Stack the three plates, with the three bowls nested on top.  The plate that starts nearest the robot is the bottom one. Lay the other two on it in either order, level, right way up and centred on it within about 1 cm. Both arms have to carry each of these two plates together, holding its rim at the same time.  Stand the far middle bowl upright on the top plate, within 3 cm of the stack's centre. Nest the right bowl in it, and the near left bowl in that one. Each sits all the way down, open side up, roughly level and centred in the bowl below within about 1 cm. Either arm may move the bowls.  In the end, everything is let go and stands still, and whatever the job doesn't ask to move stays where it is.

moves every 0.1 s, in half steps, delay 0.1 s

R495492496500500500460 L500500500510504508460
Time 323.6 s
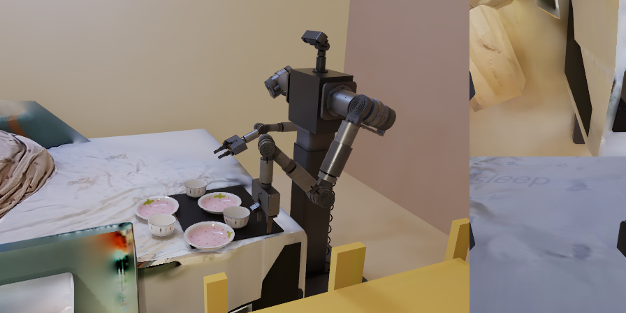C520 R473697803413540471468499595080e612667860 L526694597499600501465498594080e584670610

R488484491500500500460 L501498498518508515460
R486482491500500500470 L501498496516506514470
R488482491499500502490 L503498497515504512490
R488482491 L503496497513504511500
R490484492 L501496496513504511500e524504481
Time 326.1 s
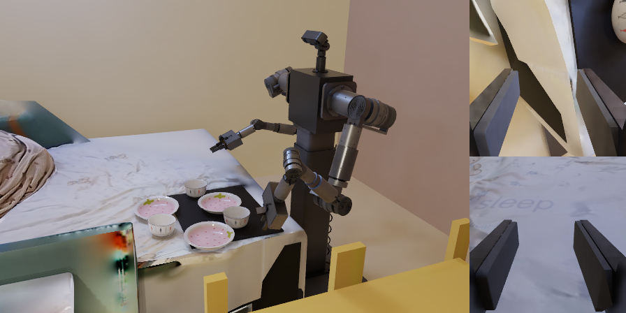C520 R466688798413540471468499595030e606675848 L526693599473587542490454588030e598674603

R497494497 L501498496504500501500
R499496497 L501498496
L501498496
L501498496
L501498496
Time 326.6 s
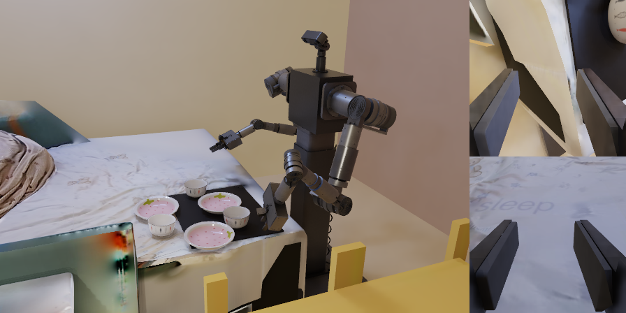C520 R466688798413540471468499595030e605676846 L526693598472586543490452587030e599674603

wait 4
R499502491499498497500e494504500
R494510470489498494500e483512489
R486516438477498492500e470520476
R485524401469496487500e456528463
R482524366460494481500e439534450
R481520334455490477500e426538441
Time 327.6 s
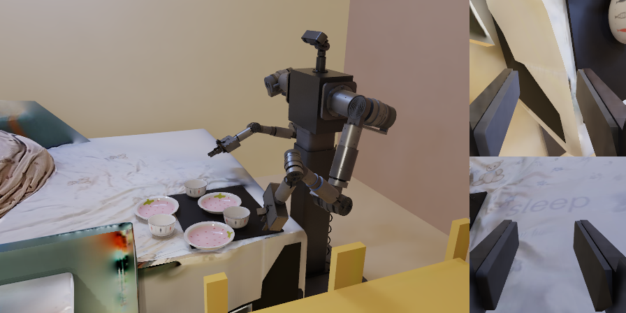C520 R463693778418541460467524591030e596681839 L526693598472586543490452587030e599674603

R487512302452484474500e411538429
R497498280453482470500e400532423
R509486257455478467500e386526414
R523474247459472466500e378514409
R540466249468470465500e370502406
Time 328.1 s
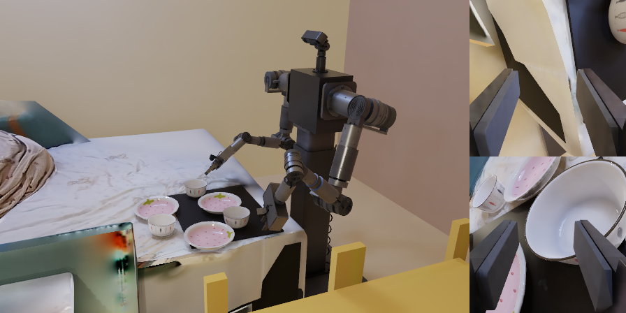C520 R465695720441540430469569565030e571687820 L526693598472586543490452587030e599674603

R556464257479470465500e364488404
R566464275488470468500e364474404
R568472301498472471500e368460407
R561484331508478477500e373446411
R547496364517484483500e379434416
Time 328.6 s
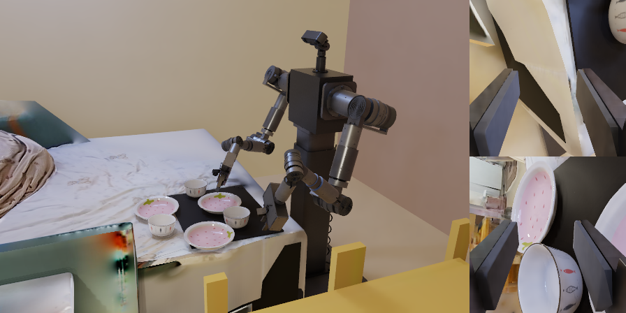C520 R483691666474548416481582553030e539680797 L526693598472586543490452587030e599674603

R527506395521490489500e390426422
R503512422524498494500e402420430
R480514448526504499500e412418436
R458508468525510503500e424418445
R445502482521514506500e438422454
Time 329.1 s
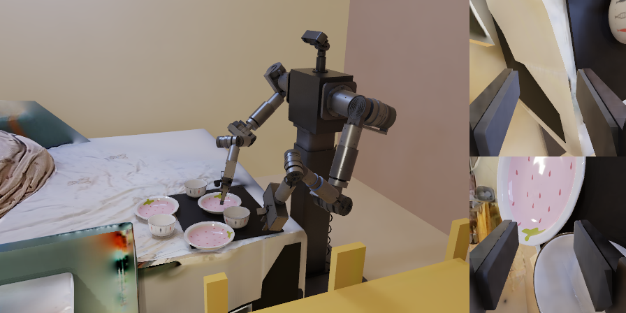C520 R483696648478567429489570570030e515662780 L526693598472586543490452587030e599674603

R441496492516514508500e452432463
R443492499512512507500e463442472
R453490502511510506500e474456478
R470492500505506504500e486474486
R490494498e495490496
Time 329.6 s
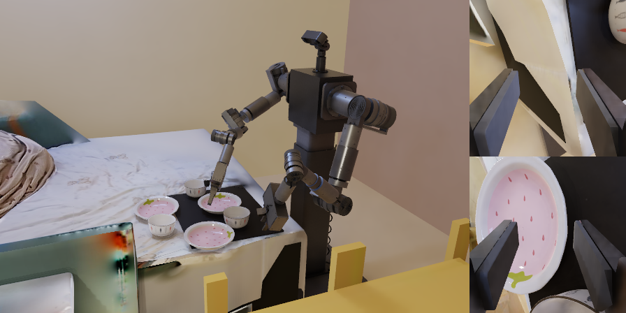C520 R470695648468573440493562578030e506650773 L526693598472586543490452587030e599674603

hold
hold
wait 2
L493500502e496498499
L474502501501502503500e488492493
L450502503503506503500e477484487
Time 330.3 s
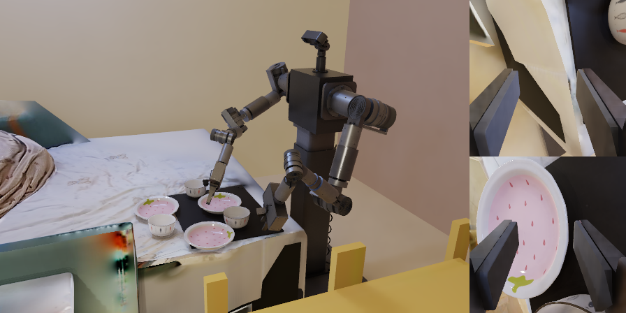C520 R470695648468573440493562578030e505648773 L523694598471585544491452587030e597672602

L430504505506506502500e465474479
L416506504506506502500e456466474
L408508503506506502500e451458472
L403510499504504501500e447452470
L407512494e447448470
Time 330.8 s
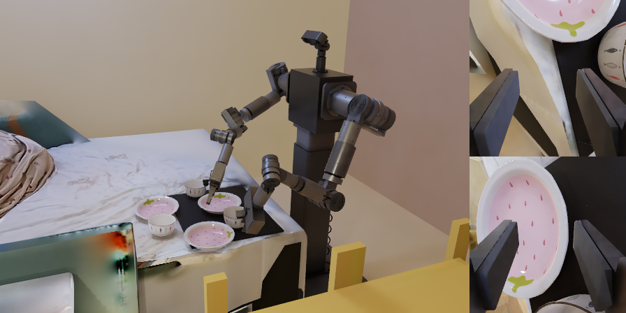C520 R470695648468573440493562578030e505648773 L501696599472582549496448585030e587664596

L410514489502500501500e449444471
L422516480e453442472
L435516474498496499500e458444474
L443514471496494499500e463448478
L457512472494496498500e468454482
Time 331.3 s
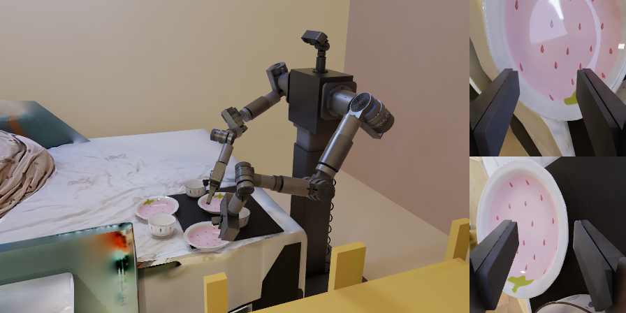C520 R470695648468573440493562578030e505648773 L482702595471582548494448585030e576652590

L471508475e477464487
L483504483498498499500e486478493
L494500494e495492496
hold
hold
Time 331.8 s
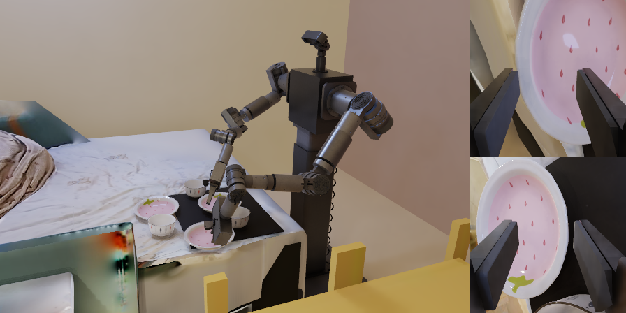C520 R470695648468573440493562578030e505648773 L478703591470584546493450586030e572646588

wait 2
R498506499 L496512499
R498510499 L495520496
R497510501501500503500 L497520497502500501500
R497510501e529522491 L496518499
R498508499e533524491 L496518501
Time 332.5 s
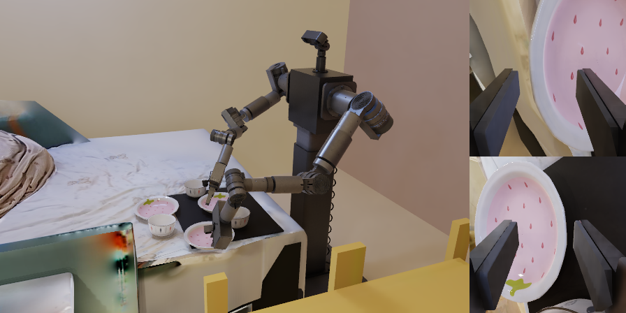C520 R468696648466572440491561579030e506649772 L477707589470583546493449586030e572645588

R507512498 L496516501501500503500
R502508501 L496514501
R499506502 L497514501
R497506501 L496512505
R498506499e515508493 L496512505
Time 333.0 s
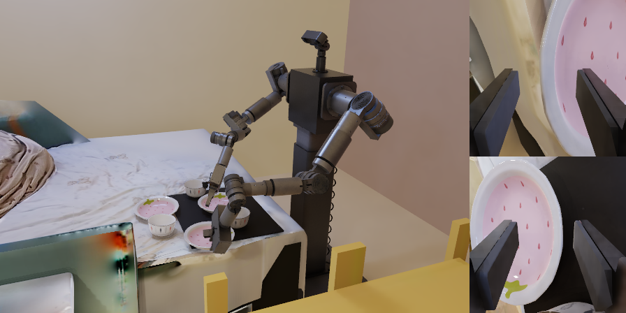C520 R469698648467573440492562578030e510652772 L476711590469583547493449586030e571645588

R498506499e518508492 L498510506
R504506499 L499508504
R502504501 L497508503
R500504500 L499506504
L499506504
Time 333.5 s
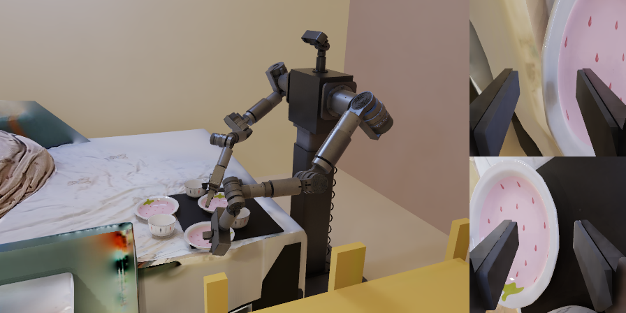C520 R469699648467573440493561579030e512653771 L475713591469582547493448585030e571645589

R498502499502500501500 L499506504
R500502500 L499504504
R500502500e512506496 L499504504
Re514508497 L499506504
R503504499 L499506504
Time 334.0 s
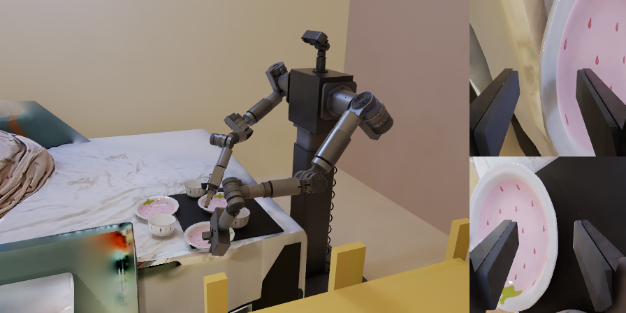C520 R468699648467573440492561579030e513654771 L475714591469582547493449585030e570646590

L499504504
R500502500 L499504504
L499504504
R500502500 L499504504
R500502500 L499504504
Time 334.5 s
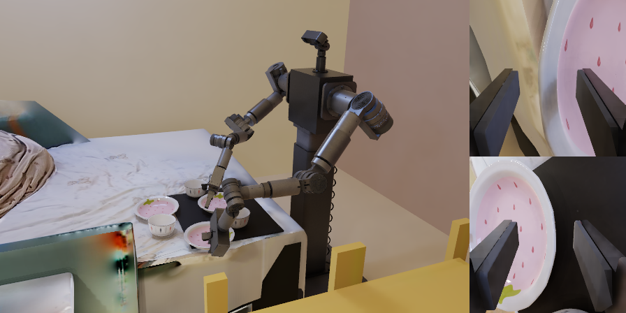C520 R468700648467573440492561579030e514654770 L474714592468582547493449585030e570646590

R500502500 L499504504
R498502499 L499504502
L499504502
L499502502500500500491
L499500502500500500491
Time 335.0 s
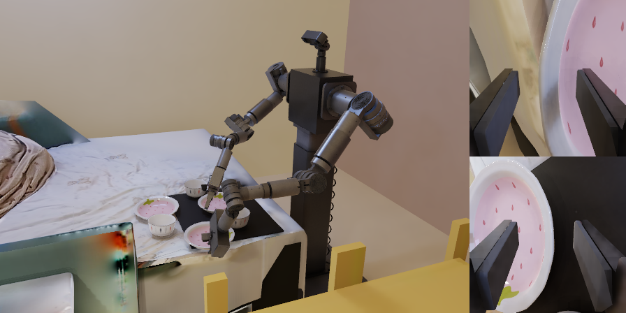C520 R468701648467573441492561579030e514654770 L474716592469582547493449585024e570646590

L499500502500500500483
L500500500500500500485
L500502500500500500490
L500500500499502502495
L499500502499502502495
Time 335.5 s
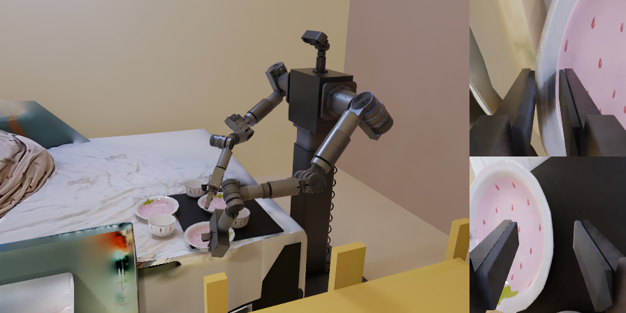C520 R468701648467573441492561579030e514654770 L474715592468582547493448585012e570646591

L500502500500500500495
hold
hold
hold
L498500506
L494500511
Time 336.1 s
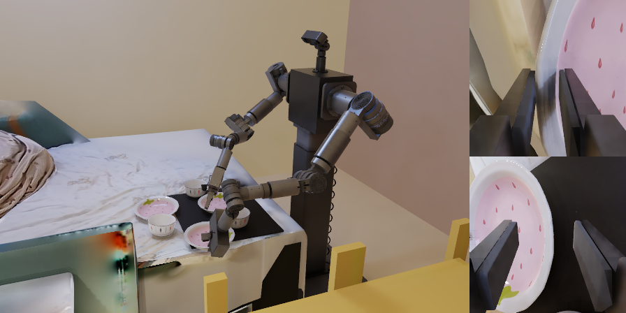C520 R468701648467573441492561579030e514654770 L474715592468582547493448585012e570646591

L493500512
L493500512
L496500511
L496500511
L497502509
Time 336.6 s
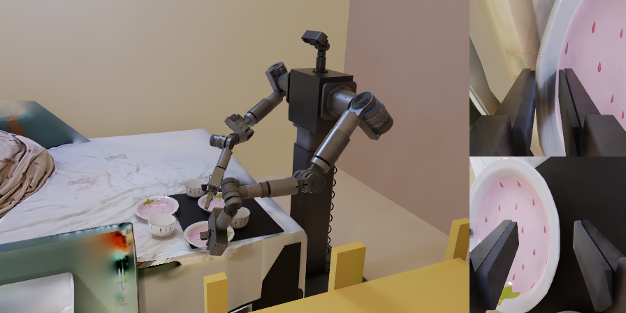C520 R468701648467573441492561579030e514654770 L473715594468583547493449586011e569646592

L497502509
L497502509
L497502508
L497500508
L497500508
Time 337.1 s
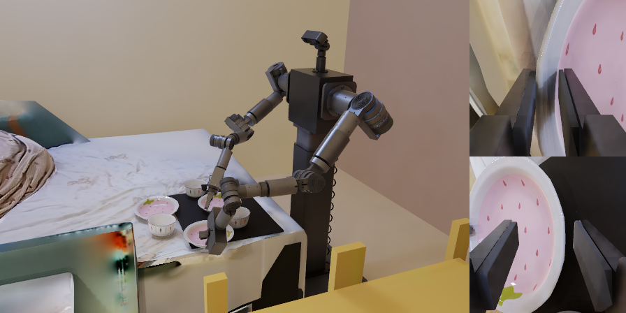C520 R468701648467573441492561579030e514654770 L472715596468583547493449586011e568646592

L497502508
L497502508
L497500508
L499502508
L499502508
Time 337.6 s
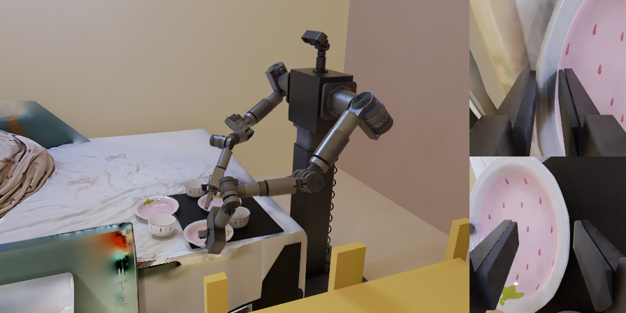C520 R468701648467573441492561579030e514654770 L471715597468583547493449586011e568646593

L497502508
L498502506
L498502506
L497500508
L500500506
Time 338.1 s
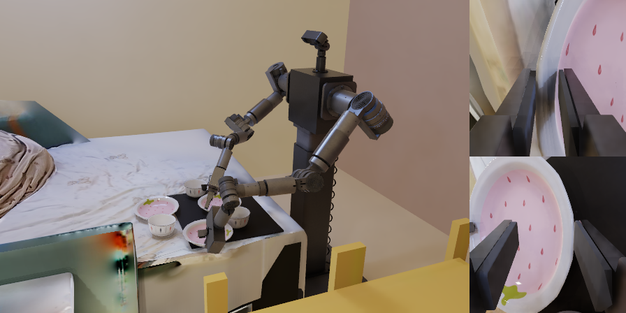C520 R468701648467573441492561579030e514654770 L470715598468582547494449586011e568646593

L501502504
hold
hold
R509508499498504499500
R520516499496506494500
R526520499495504492500
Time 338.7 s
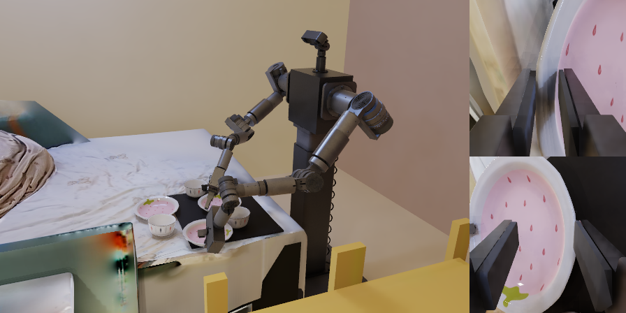C520 R470702648467573440495562578030e515655770 L470715598468582547494449586011e568646594

R518518498496504494500
R511520500
R504522501
R504520499499500497500
R503518499
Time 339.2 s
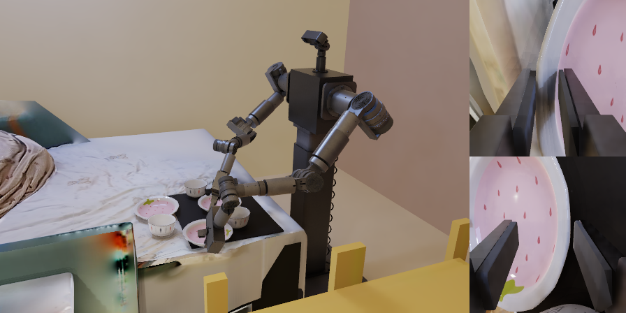C520 R472707647468572439499564577030e518658771 L470715598468582547494449586011e568646594

R501518498
R499514496
R499512496
R499512496
R499510496
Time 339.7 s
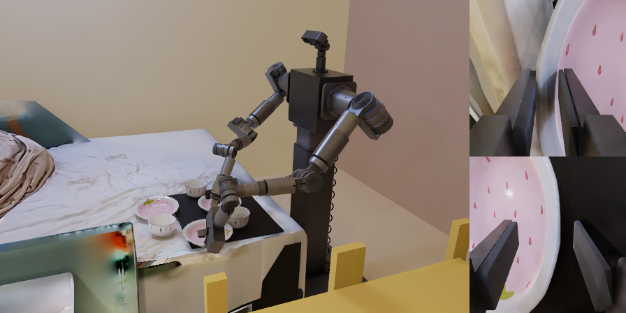C520 R472711646468572439499564577030e519658770 L470715598468582547494449586011e568646594

R499508496
R499506496
R499506496
R499506496
R499504496
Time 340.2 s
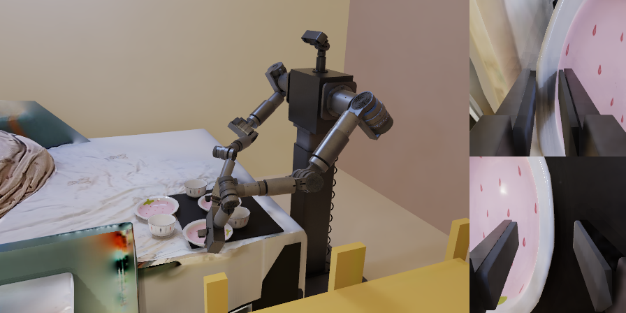C520 R472713646468573439499564577030e519658769 L470715598468582547494449586011e568646594

R499504496
R499504496
R499504497
R499502497
R499502497
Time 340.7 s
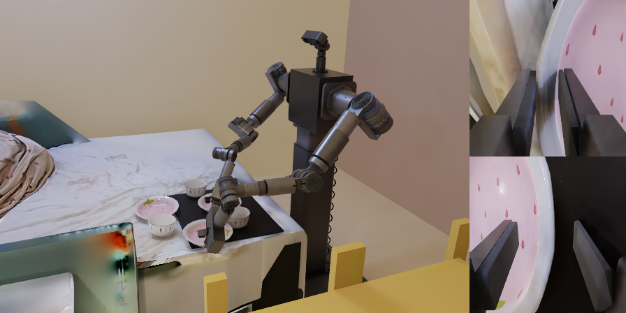C520 R472714645469573439499564577030e520657768 L470715598468582547494449586011e568646594

R499504496
R499504496
R499502497
R499504497
R499504497
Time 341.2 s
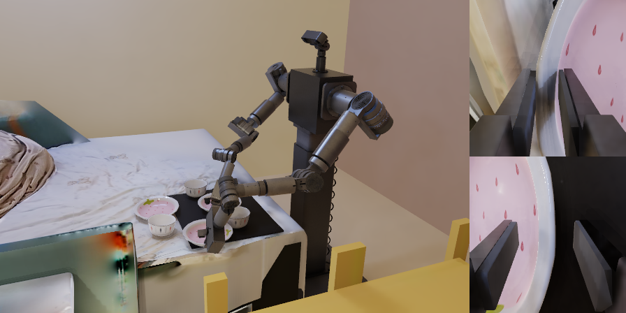C520 R472715644468573439499564577030e520656767 L470715598468582547494449586011e568646594

R499504496
hold
R501500498500500500491
R500500500500500500491
R500500500500500500483
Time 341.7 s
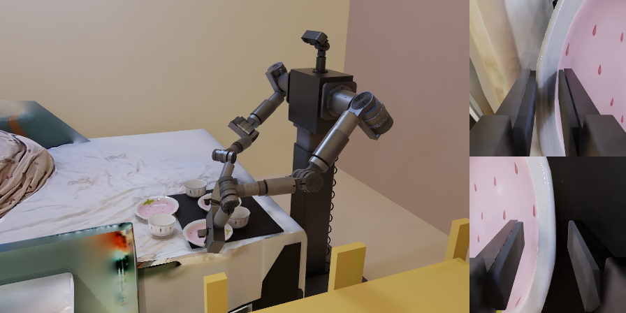C520 R472716643469573439499564577021e520656766 L470715598468582547494449586011e568646594

R500500500500500500485
R500500500500502500491
R500500500500502500495
R502500501500500500495
R500500500500500500495
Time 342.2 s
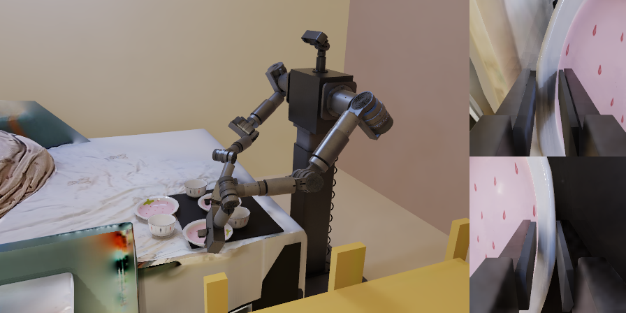C520 R472716643468573439499564577010e520655766 L470715598468582547494449586011e568646594

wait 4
R499488497 L500490500
R499476496 L499478497
R496470494 L497472497
R498476495 L497478497
R499476497 L496476499
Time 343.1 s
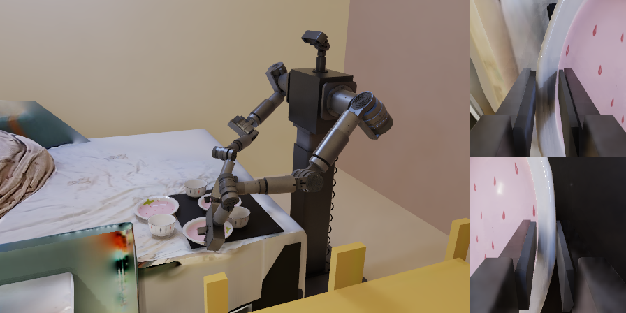C520 R471712643468573440499563578010e519654766 L470712598468583547493449586011e568646593

R498472499 L498472499
R496468499 L498470499
R498476499 L500478500
R499476497 L498478499
R499472497 L500474500
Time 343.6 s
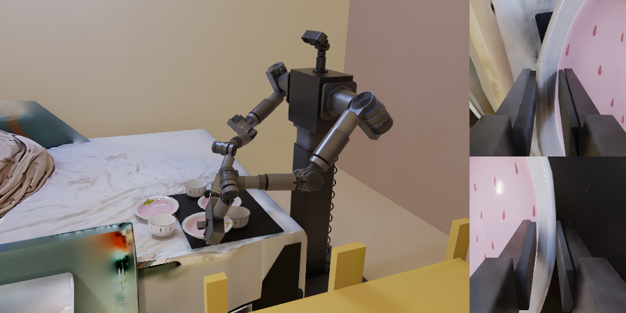C520 R472706643468573440499563578010e518653766 L470705598468583547493449586011e568645592

R498468499 L498470499
R498476499 L498478499
R498476499 L498478499
R498472499 L500474500
R499468497 L499470502
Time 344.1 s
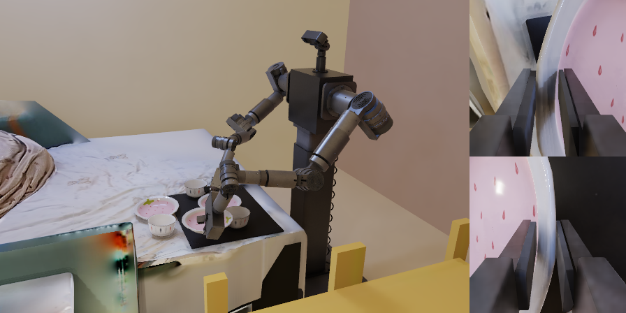C520 R471699643468573440498563578010e516652766 L470699598468583547493449586011e567644591

R499476497 L497476501
R498488499 L498488499
R498496499 L500496500
hold
hold
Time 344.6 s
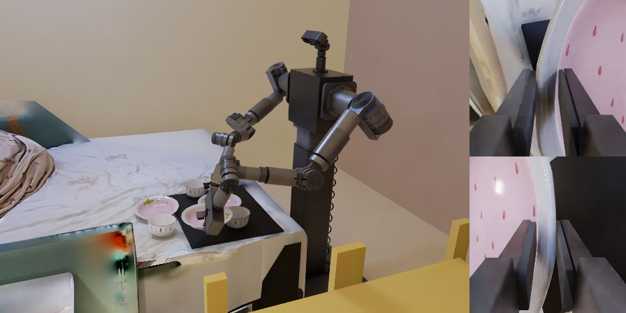C520 R471696642468573440498563577010e515652766 L470696597468583547493449586011e567643591

hold
R502498511499504497490 L500500513500502500490
R506498524 L501500526
R507500528500504500490 L502502530500504500490
R505502521 L501502522
R505502521500504500490 L501500522500504500490
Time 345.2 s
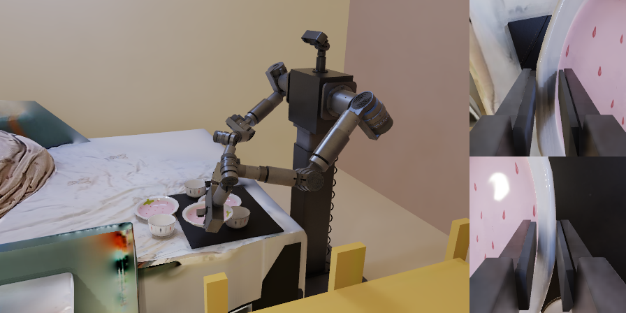C520 R473696647467573440501563577010e515655770 L470695602469583547496449586011e567645592

R506500525 L501500528
R507502528500504500490 L500502530500504500490
R505502521 L500502523
R505502521 L501500522500504500490
R506500525498504499490 L503500527
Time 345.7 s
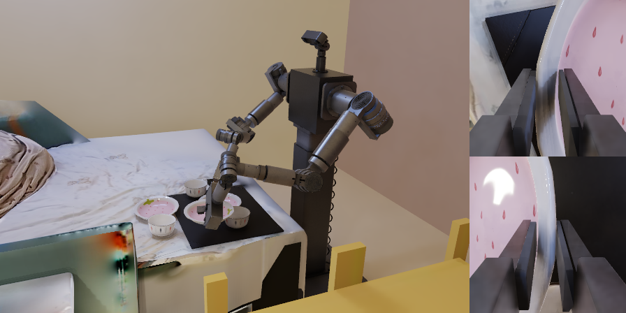C520 R474696653465573441503563577010e516659774 L470695608470583548498449586011e567646594

R507500528 L502502530501504498490
R507502522 L501502522
R505502521500504500491 L500500523500504500490
R506500525 L501500528
R507500528500504500491 L502500530500504500490
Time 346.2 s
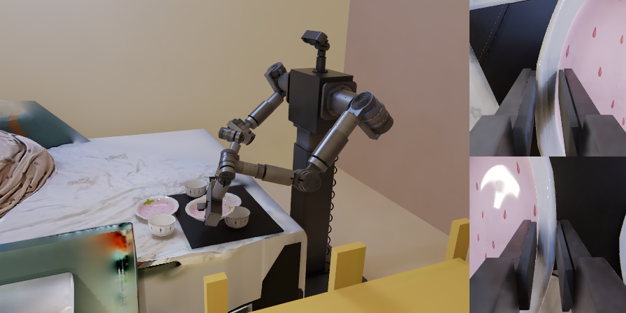C520 R476696659464573442506564577009e516663779 L470695614472583549501449586011e566648597

R505502521 L502500524
R506502519500504500491 L501502522500504500490
R506500525 L501502528
R507502528500504500491 L500500530502504501490
R505502521 L500500523
